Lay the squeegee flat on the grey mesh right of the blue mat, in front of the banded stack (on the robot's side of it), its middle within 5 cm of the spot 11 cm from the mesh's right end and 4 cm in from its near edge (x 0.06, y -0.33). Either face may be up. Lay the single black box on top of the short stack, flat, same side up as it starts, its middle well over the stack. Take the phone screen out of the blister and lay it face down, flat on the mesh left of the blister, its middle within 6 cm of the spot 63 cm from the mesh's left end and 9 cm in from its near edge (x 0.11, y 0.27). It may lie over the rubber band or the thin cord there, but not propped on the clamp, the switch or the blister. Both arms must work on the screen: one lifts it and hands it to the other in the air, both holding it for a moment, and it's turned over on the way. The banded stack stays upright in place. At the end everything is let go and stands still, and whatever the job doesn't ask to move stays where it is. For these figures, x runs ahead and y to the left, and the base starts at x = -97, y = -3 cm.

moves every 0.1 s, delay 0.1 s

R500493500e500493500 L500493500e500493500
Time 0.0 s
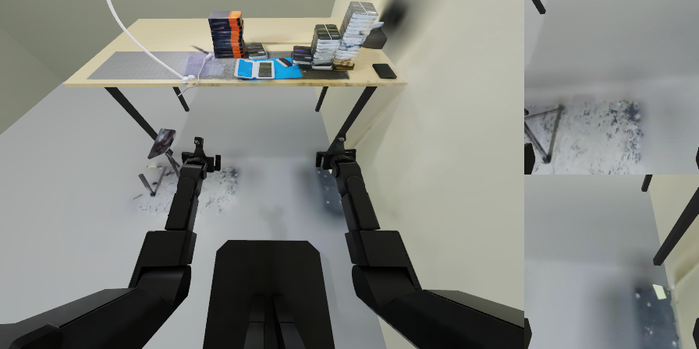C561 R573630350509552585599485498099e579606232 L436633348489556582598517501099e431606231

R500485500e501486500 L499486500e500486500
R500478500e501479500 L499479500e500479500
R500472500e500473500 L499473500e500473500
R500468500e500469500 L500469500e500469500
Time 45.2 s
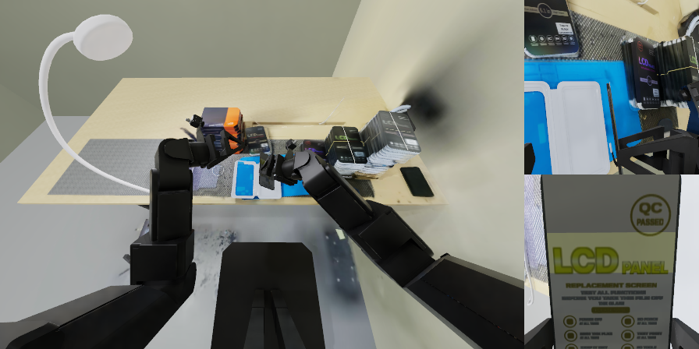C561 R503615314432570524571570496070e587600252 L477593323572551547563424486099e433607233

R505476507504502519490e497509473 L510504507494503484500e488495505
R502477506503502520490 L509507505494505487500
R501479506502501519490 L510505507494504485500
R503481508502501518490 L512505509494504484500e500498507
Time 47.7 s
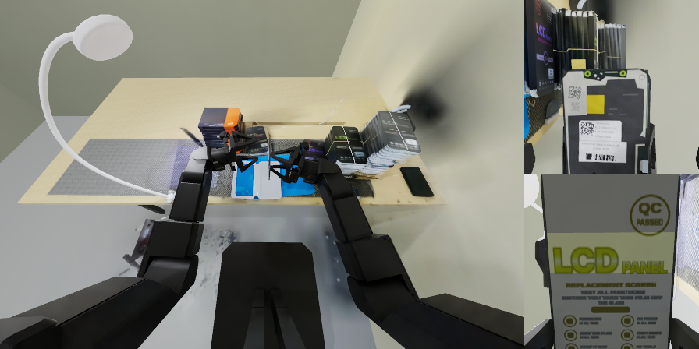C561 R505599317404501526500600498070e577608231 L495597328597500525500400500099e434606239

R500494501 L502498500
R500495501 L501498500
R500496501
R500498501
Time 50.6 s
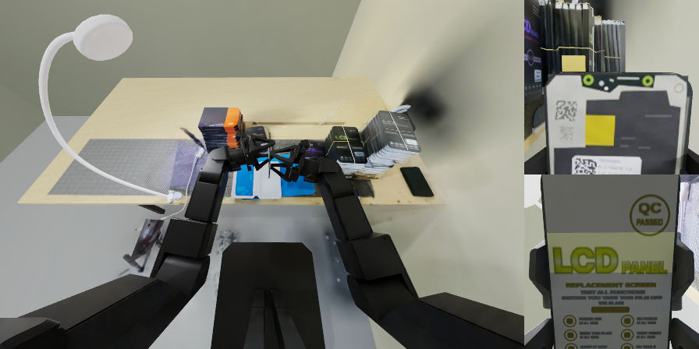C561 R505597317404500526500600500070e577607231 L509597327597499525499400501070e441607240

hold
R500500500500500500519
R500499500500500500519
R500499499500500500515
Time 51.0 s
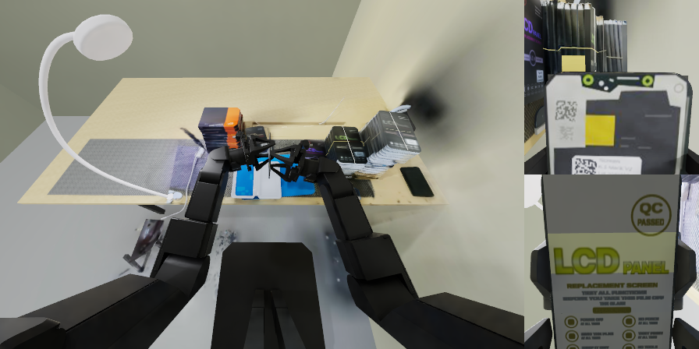C561 R505597317404500526500600500085e577607231 L509597327597500525500400500070e441607240

L498498500
L498499500
L499499500
hold
R515500500 L495498500
R530500500 L491498500
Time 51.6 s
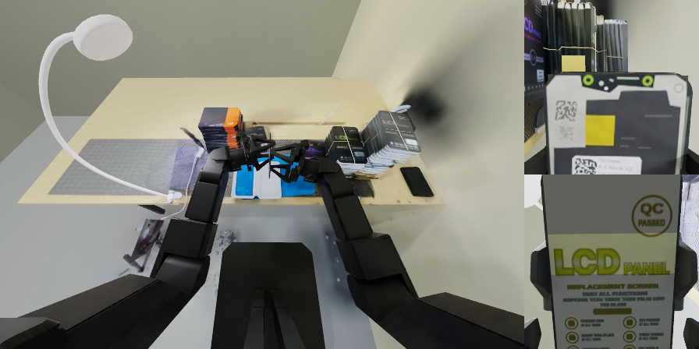C561 R505597317403499526498600500087e578607231 L509597327597500525500400500070e441607240

R529501501 L492498501
R525504502500500494500 L485502501500500504490
R521504499500499492500 L479504500500500507490
R518504502502499486494 L468508499501499514490
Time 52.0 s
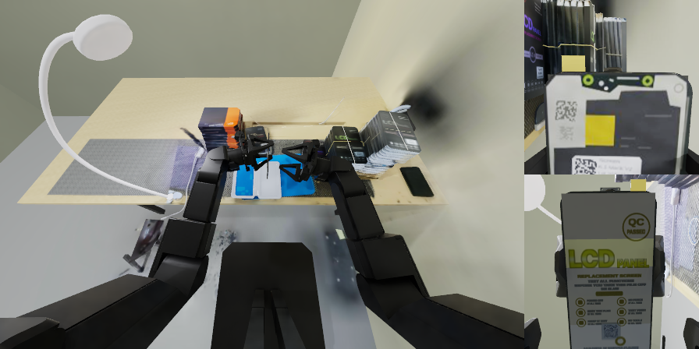C561 R515598318403503526503600499087e584605231 L506598327597502524502400501070e437606240

R511503503503498482494 L464509499501499519490
R505499505504497481490 L462508498501500520490
R503498505505496481495 L463507498502500520490
R504500504504496481492 L465506499502500520490
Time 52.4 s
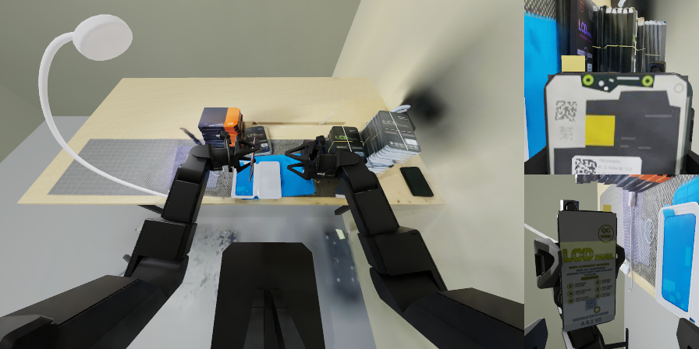C561 R519602320407528524529596501076e591602236 L491603326593528525528404502070e425603240

R504501504504497481495 L465504500502501520490
R503501503504496481492 L464504501502501520490
R503501503504496481495 L464504501502501520490
R504500504504496481492 L465506500502500520490e463475506
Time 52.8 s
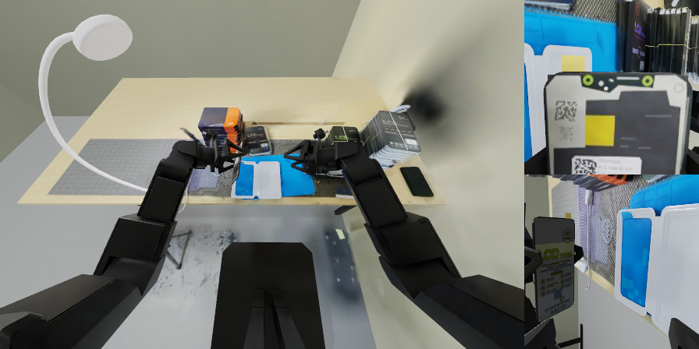C561 R521605322417552522554584504066e597597245 L478608325582552524553415501070e412596241

R504500504503496481495 L465505500502500520490e463473506
R504501504504496480492 L462506499502501522490
R504501504504496481495 L464505500502501520490
R504502503503496481492 L467506499501501520490
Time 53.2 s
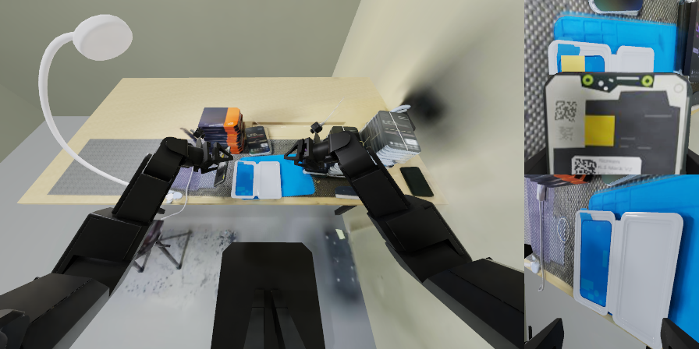C561 R523607323433572521574566509056e600591256 L464612324565572525574433500070e400588243

R505502505503497480495 L466508501501500520490
R504501505503497481492 L469509503501501519490
R504502504503496481495e507472534 L470512504500501520490e481475513
R505504504503496481492e506469536 L474516506500500520490e485477516
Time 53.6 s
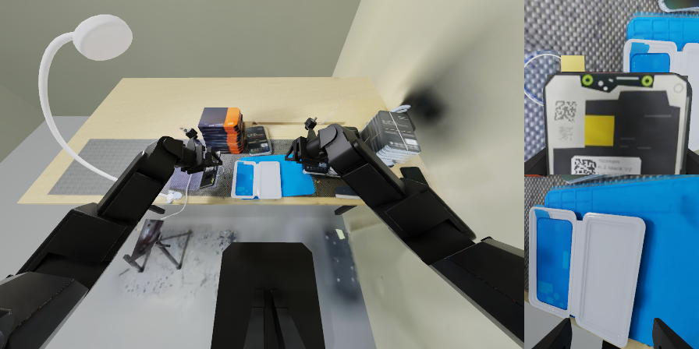C561 R524609325454586520589545512046e601584267 L453617323544587524589455499070e394582245

R509504506504496479495 L472519508501500521490
R508505505503497480492 L476524508499499520490
R505507504501497480495 L475527508498498520490
R506507506501498481492e491465537 L478525509499499518490
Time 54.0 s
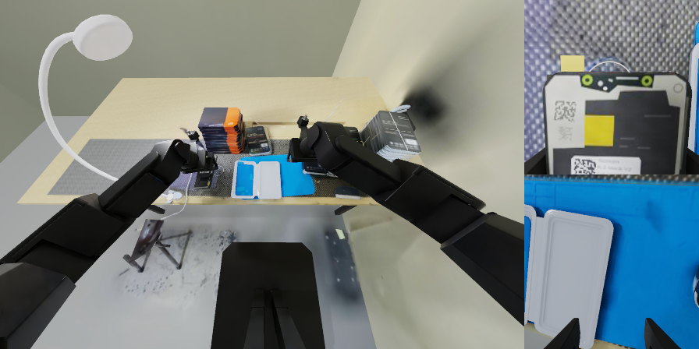C561 R528611326479595522597517517036e601573280 L445626326518595526598482498070e392577251

R503504507502498484495e490464536 L482522508499499515490
R505502506502497486500 L485518506499499512490
R504503504501499493500 L491514506499499506490
R500503501 L497513505e503498507
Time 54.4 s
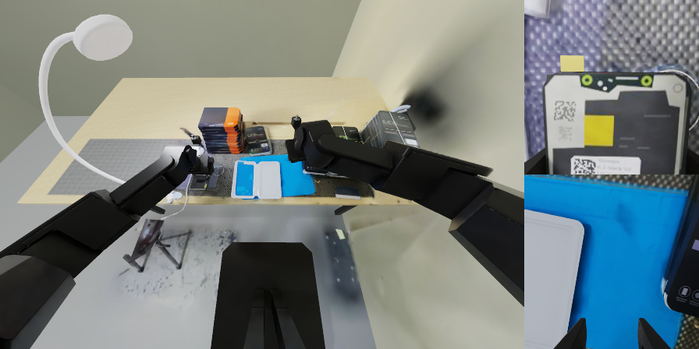C561 R529612328494597523598501520031e598564290 L438632327502597525600499498070e392576254

R501501502e499484510 L498512504500498501490e503499506
R501501502e500480512 L497510503
R504496504502500497500 L496507504
R503498502 L498508503
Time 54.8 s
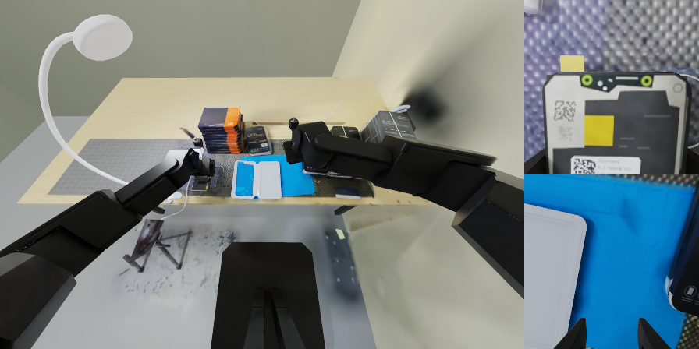C561 R528612328495597524598500520031e598561292 L438636327501597526600499499070e393576255

R502501499 L499509503
Re501485507 L499510502
R502501499e501486507 L499509500
R502496502 L498506499
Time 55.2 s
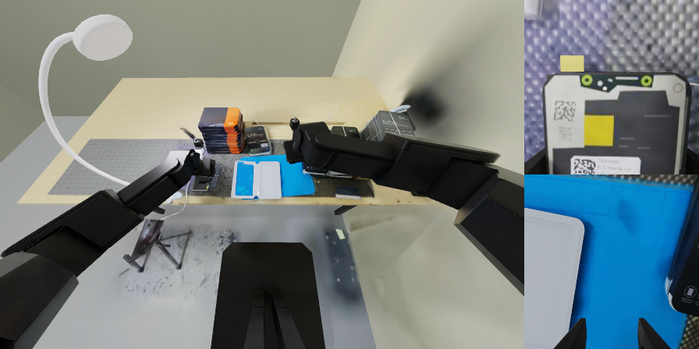C561 R529614328496597523598500519031e598559293 L438637328501596527600499499070e394577255

R499497500 L499505500
R498498499 L499504500
R498499499 L499505500
R499498499 L499505499
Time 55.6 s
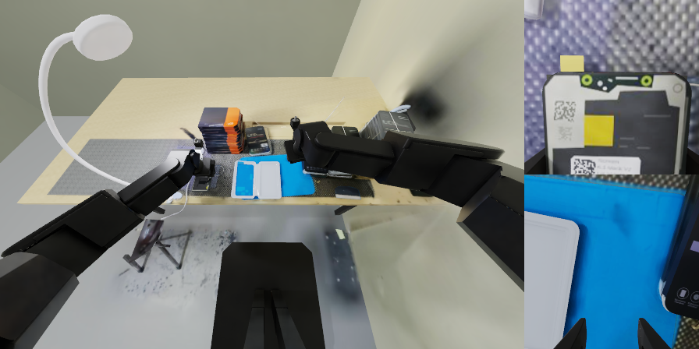C561 R529613328496597523598500519031e598558294 L438638328501596526600499499070e394577255

L500503500
hold
hold
hold
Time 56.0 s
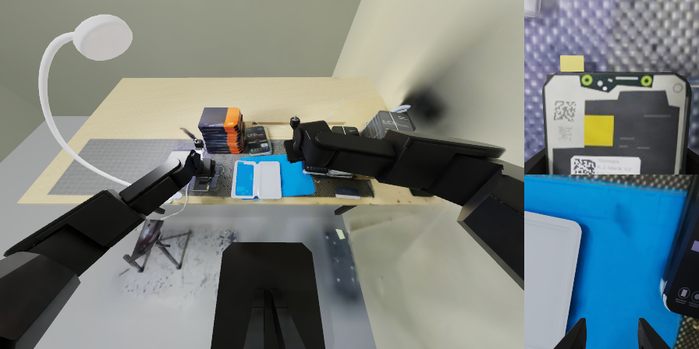C561 R528613328495597524598500519031e598557294 L438638328501597526600499499070e394577255

L500501499500500501517
L500501499500500500517
L501500499499501500514
hold
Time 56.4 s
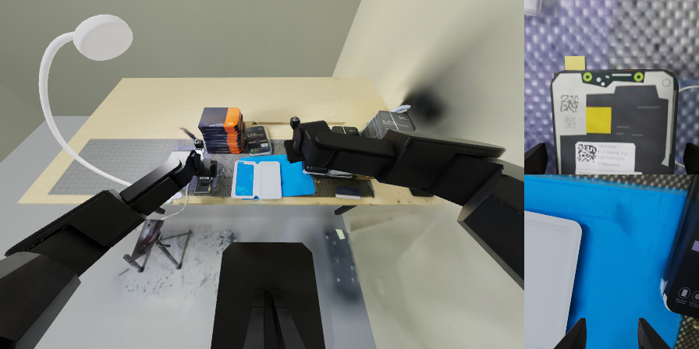C561 R528613328495597524598500519031e598557294 L438639328501597526600500499085e394577255

hold
hold
hold
R498500501 L499485497
R496501502 L500471495
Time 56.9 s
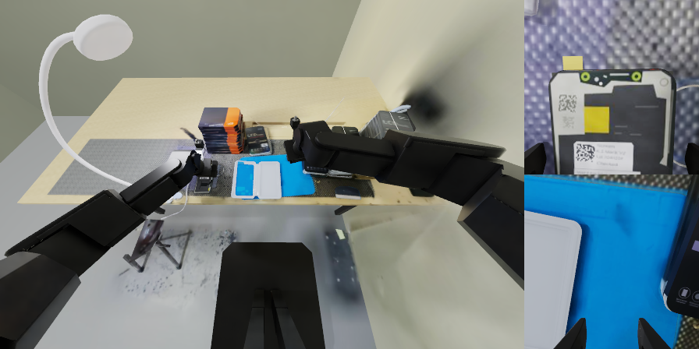C561 R528613328495597524598500519031e598557294 L438639327500597523600500500086e394577255

R494501503 L509463494504505500500
R494502503 L512460497508509501500
R493502504e492494507 L521468494509515501491
R494503504e492493508 L530475491511519501491
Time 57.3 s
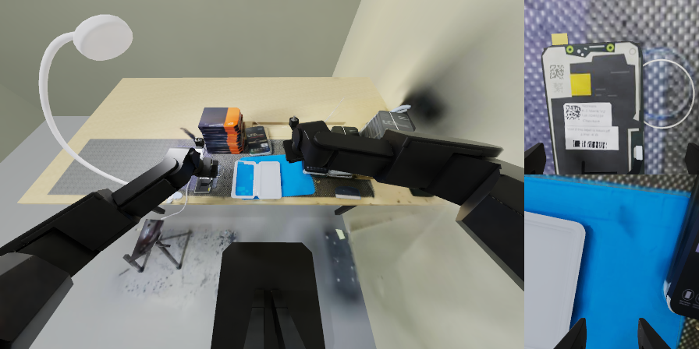C561 R527613328494597523598501519031e597557295 L444630323502596527599500490082e392575255

R494501507 L533479488510520501489
R493502505 L534481484509520501495
R493503504 L532483483509519501491
R494503504 L532484482509520500494
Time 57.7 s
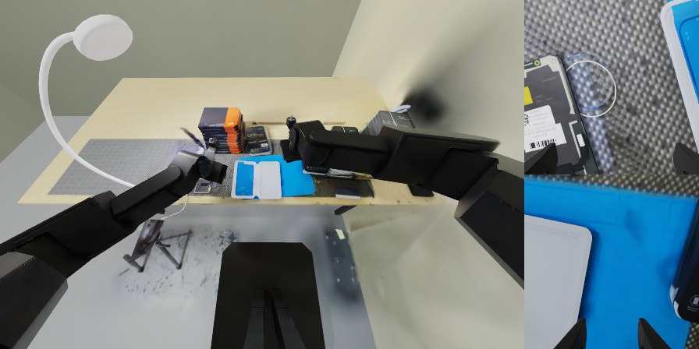C561 R525613329495597524598500520031e595556296 L457624319509592537593505464068e392575255

R494503504 L532486482509520501490
R494503504 L531487481508519501494
R493503504 L534488481508519500490
R494503504 L536487483508519500494
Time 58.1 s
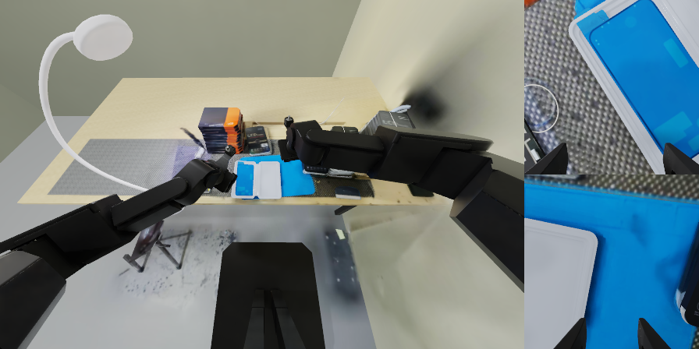C561 R523614330495597524598500519031e593556297 L469622313518588544580513442055e393575256

R495502503 L524489489505512500500
R495503503 L527489492506512499491
R494503504 L534487493509516499491
R495503503e494496504 L529489493506513498495
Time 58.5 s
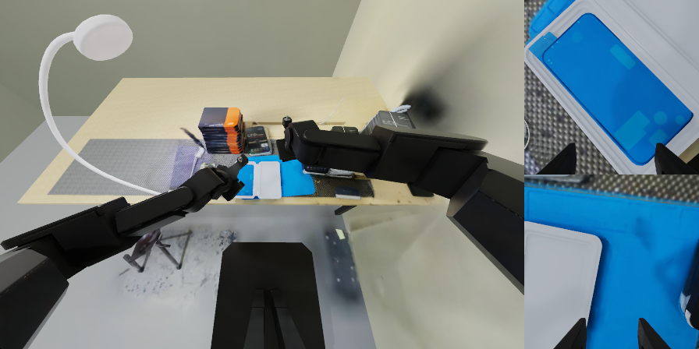C561 R522614331495597524598500519031e591556298 L478622308524586545567519429042e395576258

R495502503e494496504 L530490493506513498490
R496501505 L532491494508515499490
R495501505 L529492494506512499495
R495501504 L529495494506512499490
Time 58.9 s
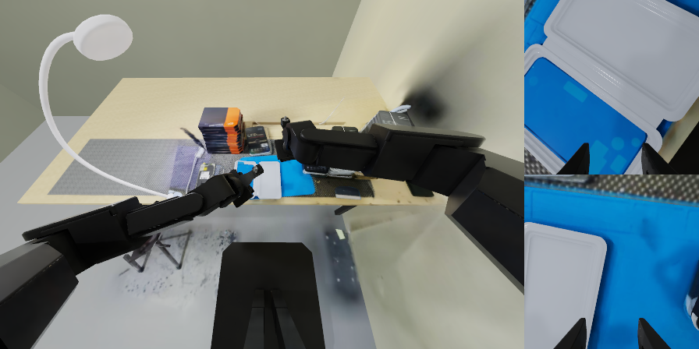C561 R521615331495597523598501519031e590556299 L490622304533583545554523419032e399579261

R495502505 L531496495508514500490
R495502505 L526498497506511500494
R495501504 L526499497506511500490
R495501504 L523499499507511501490
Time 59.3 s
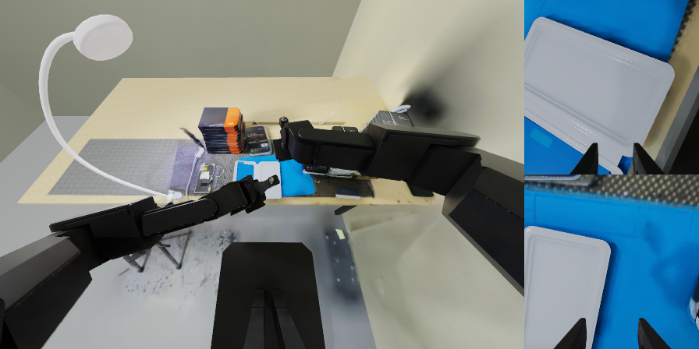C561 R520615331495597523598500519031e589556299 L500623301540579546539531413016e404581265

R495502504 L525499497505511500495
R496501504 L516497501504506500500e510504504
R497501504 L511497503504505500490e507503502
R497501504 L511498501503505500490
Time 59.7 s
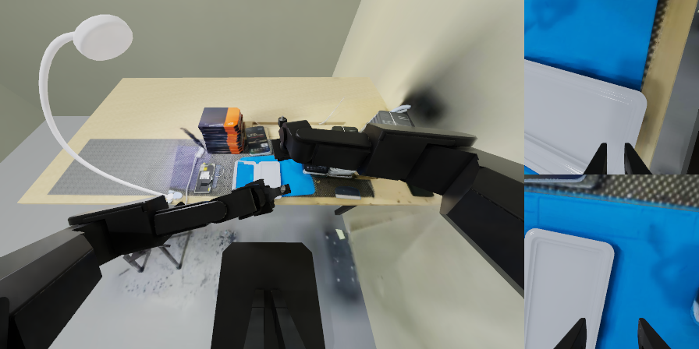C561 R519616332495597523598500519031e588556299 L508624299545577544527535411002e408583267

R496501504 L512498499503505500500
R496501503 L511498499503504500500
R496501503 L509497501503503500500
R497501503 L508496502503503499500
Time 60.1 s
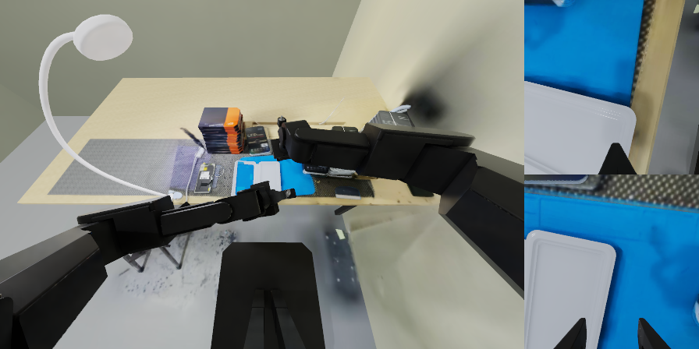C561 R518616332495597523598500519031e587556300 L512625297547577543522537410000e411584268

R497501503 L508495503503504499500
R497501503 L507496503503504500500
R497501503 L507495504503503500500
R498501502 L505495504
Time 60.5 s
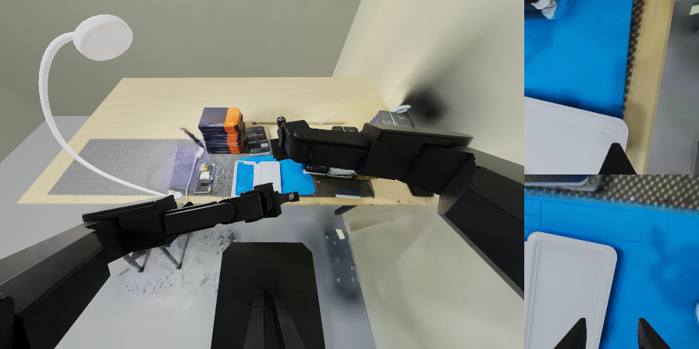C561 R518616333495597523598500519031e587557300 L514626296549576542518539410000e412584269

L502494505
L500494506
L500494506
L500494505
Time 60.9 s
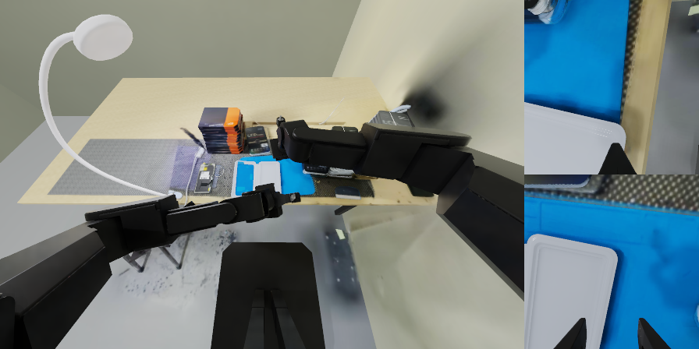C561 R518616333496597523598500519031e586557300 L515625296550576542517539410000e413584270

L500494505
L500495504
L500496502
L500497501
L500497501
L500498500
L500498500
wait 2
B505503500
B510505500
B514507500
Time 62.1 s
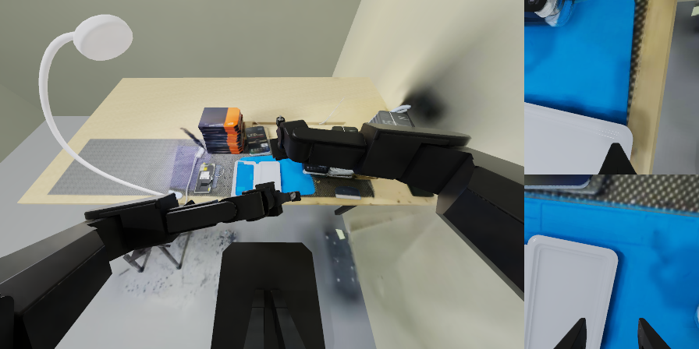C561 R518616333496597523598500519031e586557300 L515625297550575543517540410000e413584271

B517508500
B519509500
B519509500
B519509500
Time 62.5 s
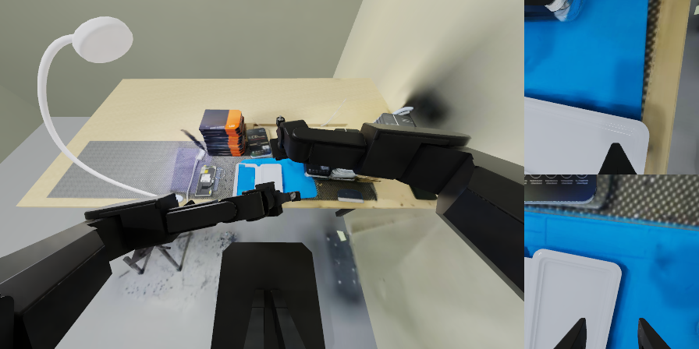C561 R518616333496597523598500519031e586557300 L515625297550575543517540410000e413584270

B519509500
B519509500
B519509500
B519509500
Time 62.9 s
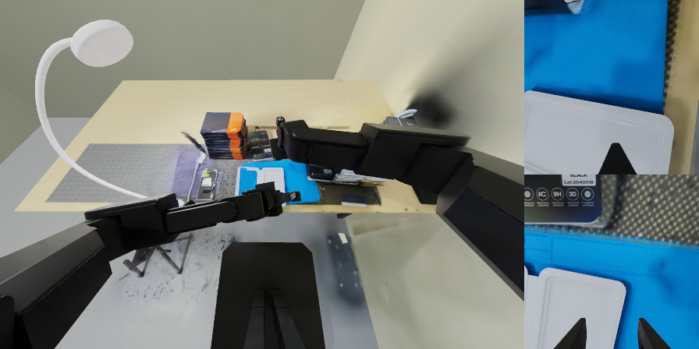C561 R518616333496597523598500519031e586557300 L515625297550575543517540410000e413584270

B519509500
B518510500
B518510500
B518510500
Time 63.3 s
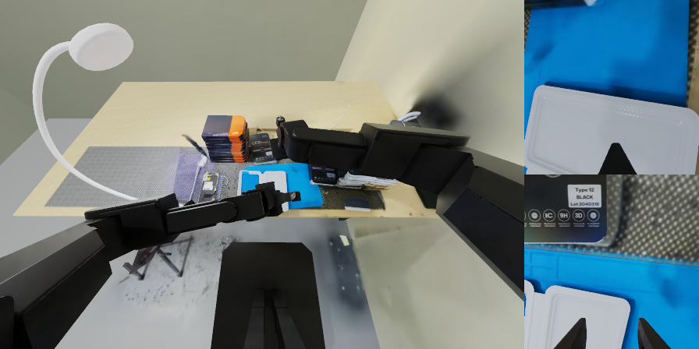C561 R518616333496597523598500519031e586557300 L515625297550575543517540410000e413584270

B519509500
B519509500
B519509500
B519509500
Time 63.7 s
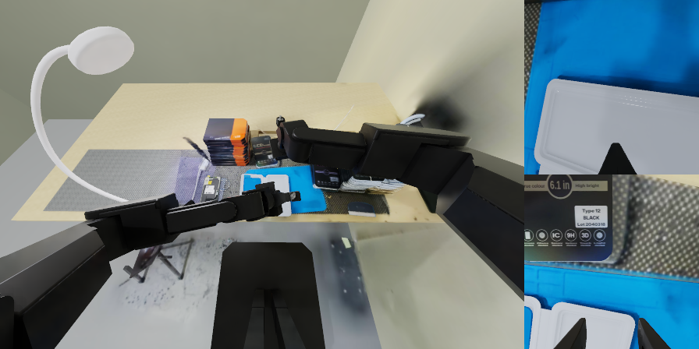C561 R518616333496597523598500519031e586557300 L515625297550575543517540410000e413584270

B519509500
B519509500
B519509500
B518509500
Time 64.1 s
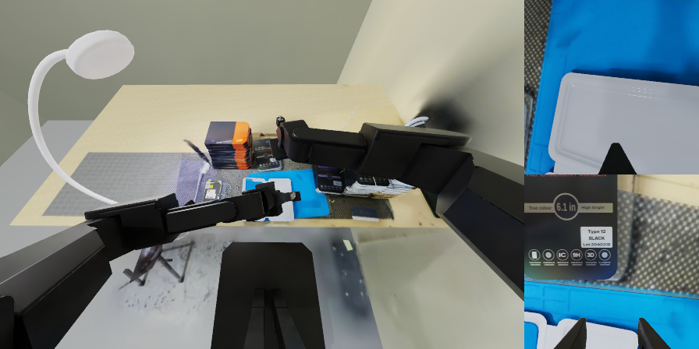C561 R518616333496597523598500519031e586557300 L515625297550575543517540410000e413584270

B518509500
B518509500
B519509500
B519509500
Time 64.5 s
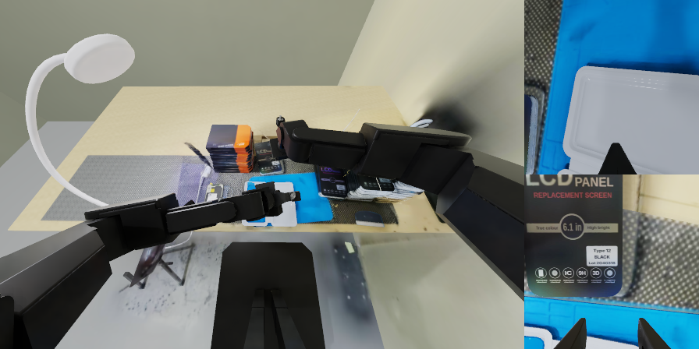C561 R518616333496597523598500519031e586557300 L515625297550575543517540410000e413584270

B519509500
B519509500
B519509500
B519509500
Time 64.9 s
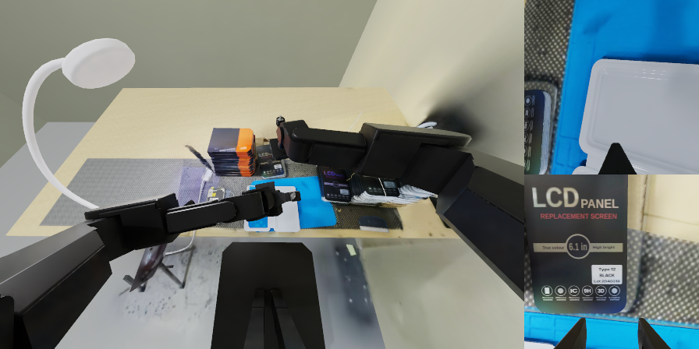C561 R518616333496597523598500519031e586557300 L515625297550575543517540410000e413584270

B519510500
B519510500
B518510500
B518509500
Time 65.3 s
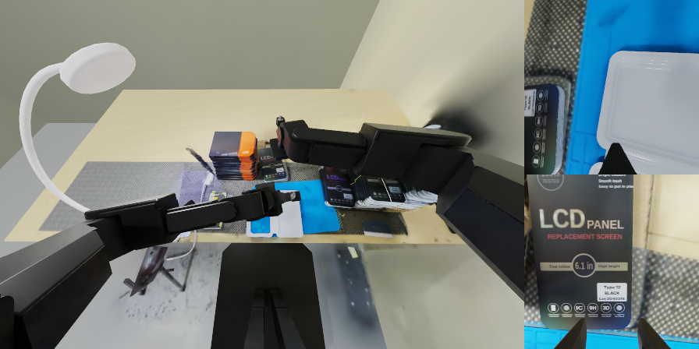C561 R518616333496597523598500519031e586557300 L515625297550575543517540410000e413584270

B518509500
B519509500
B519509500
B519509500
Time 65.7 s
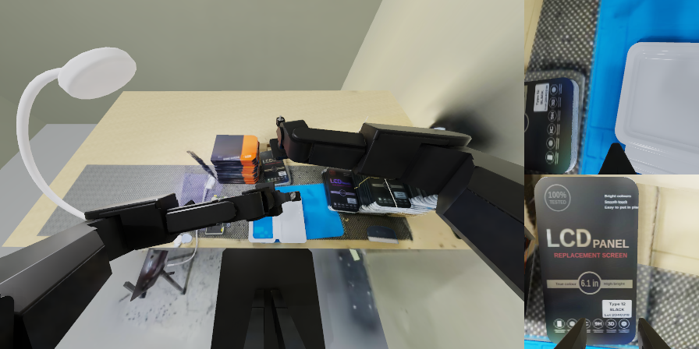C561 R518616333496597523598500519031e586557300 L515625297550575543517540410000e413584270

B514507500
B510505500
B506503500
hold
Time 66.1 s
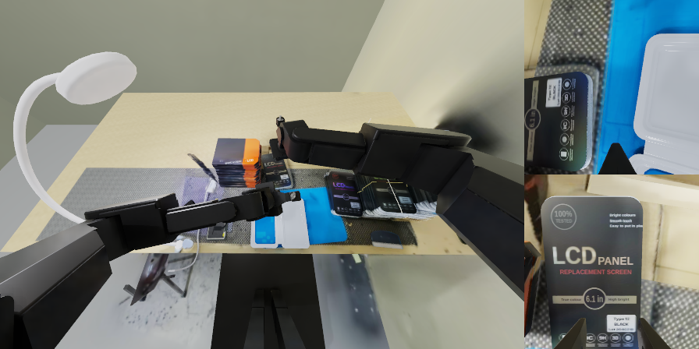C561 R518616333496597523598500519031e586557300 L515625297550575543517540410000e413584270

hold
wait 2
R497505512495500499500 L502502504
R493511525491499498500 L505505507
R495509529492502498500 L504506508
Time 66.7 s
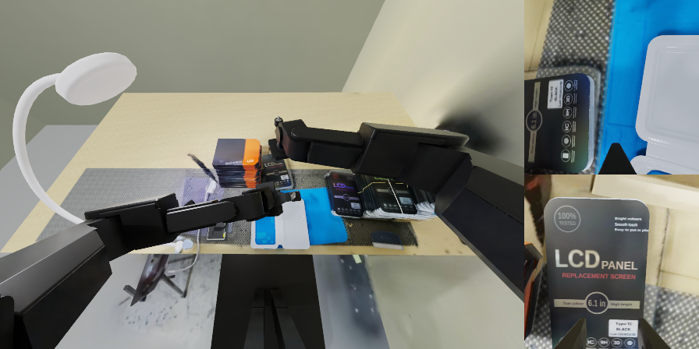C561 R515620335496599516597501523031e583557301 L516625297551575543517540410000e413584270

R497505536493504498500 L505508511
R497507537491503498500 L505509513
R498506534494503497500 L505508513
R498505529496503498500 L505507513
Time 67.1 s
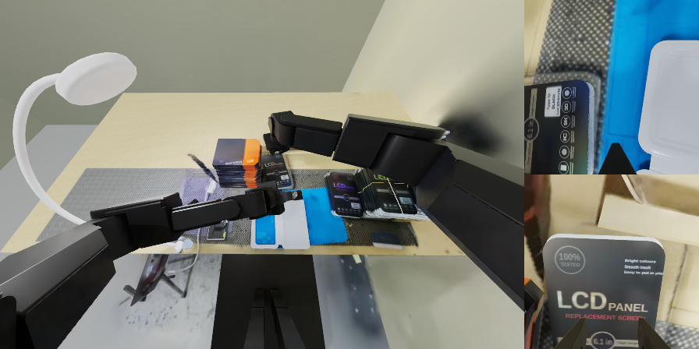C561 R512625346498600505597500522031e574555304 L518627299551575543517540410000e415585271

R499505524496503498500 L504507513
R498505522497503498500 L504507513
R498501518 L502506511
R499500514499502500500e487488506 L503505509
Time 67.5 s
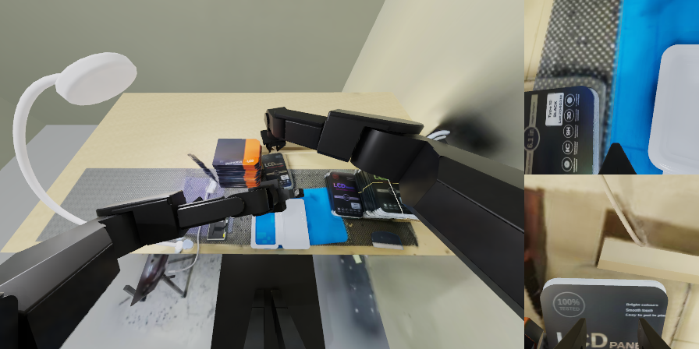C561 R511629352500600500598499522031e565554306 L519629302551575543517540410000e417585272

R500500512e489489505 L502504509
R501498514 L503504509
R498499511 L503504509
R498500509 L502505509
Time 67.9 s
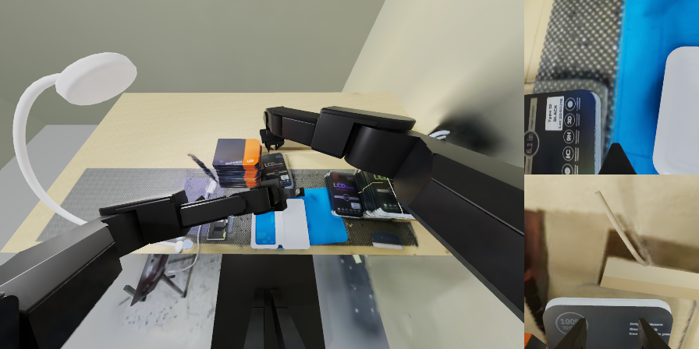C561 R509631354499600499598501520031e561553307 L520630303551575543517541410000e418585273

R499500508 L502504509
R499500508 L502504509
R500499506 L502503507
R500497504 L501502506
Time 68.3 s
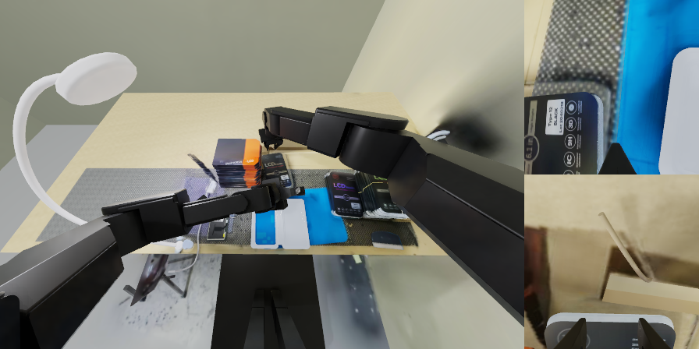C561 R509632356500600499598500520031e559553307 L521631304551575543517541410000e419585273

R500496503 L500502505
R500496503 L500501505
R500496502 L500502505
R500496502 L501501504
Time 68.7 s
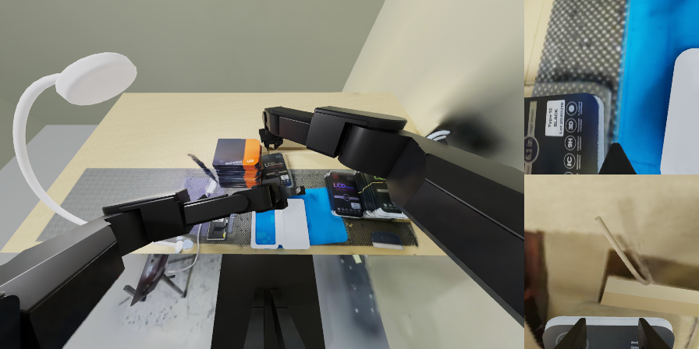C561 R509633356500600499598500520031e558553307 L520631305550575543517541410000e419585273

R499496502 L501500502
R500497502
R500498501
hold
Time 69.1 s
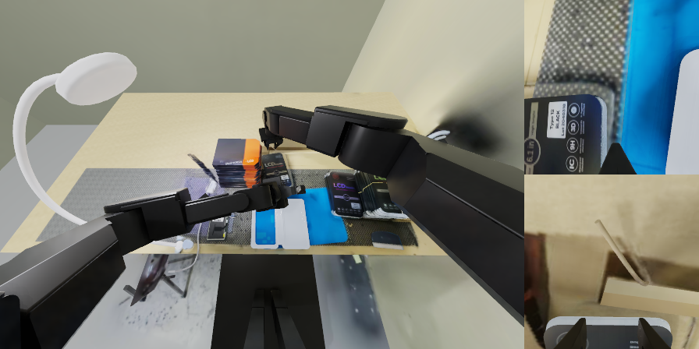C561 R509632357500600500598500520031e558553307 L521631305550575543517541410000e420585274

hold
R500505499 L500504502
R501509499 L499507504
R501511497 L498509505
R501512495 L499508503
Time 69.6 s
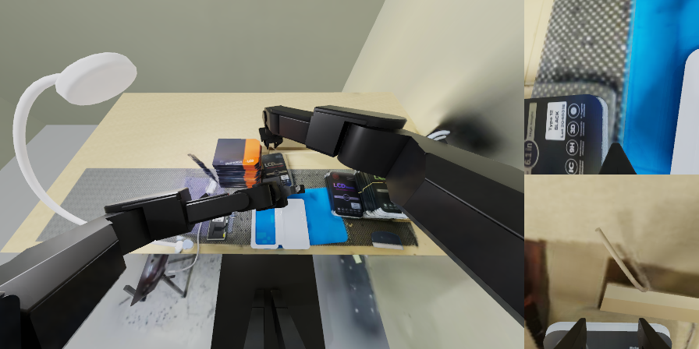C561 R509632358499600501598500520031e558553307 L521633306550575543517540410000e420585274

R501514493 L500507502
R501515492 L500506501
R501514492 L499506500
R501513493 L499507500
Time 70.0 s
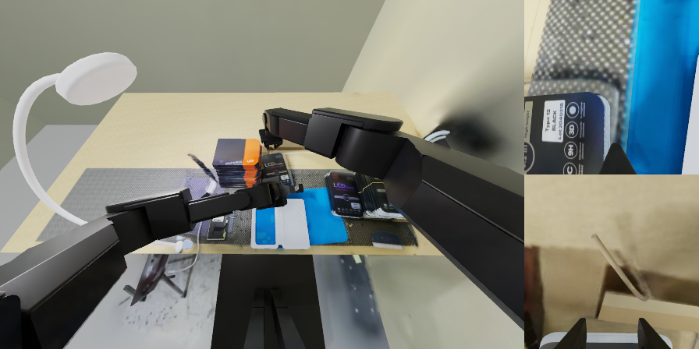C561 R509635358500600501598500520031e557554307 L520635308550575543518540410000e420586274

R501512493 L500507498
R501510493 L500505497
R500508493 L501503496
R500507494 L500502496
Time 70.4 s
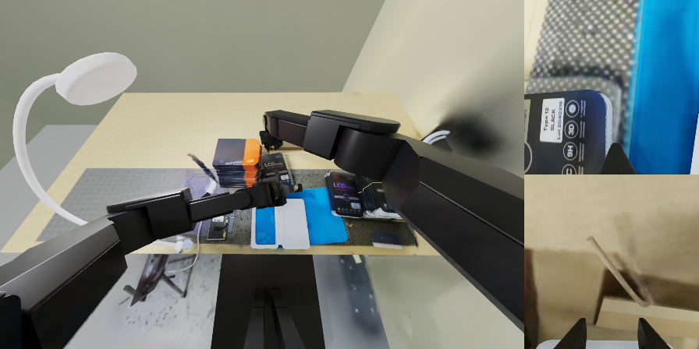C561 R509637358500600501598500520031e556555306 L520636309550575544518540410000e421586274

R500507494 L500502496
R500506494 L500502496
R500507493 L500502496
R500505495 L500502496
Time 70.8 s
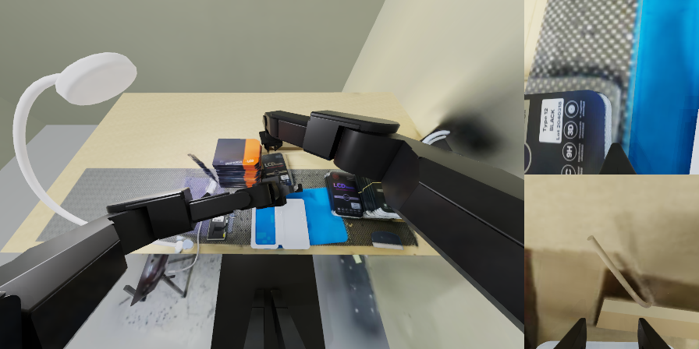C561 R509638357500600500598500520031e556555306 L520637308550575544518541410000e421586274

R500502497 L500501497
L500501498
L500500498
L500500498
L500501498
L500500498
L500500498
hold
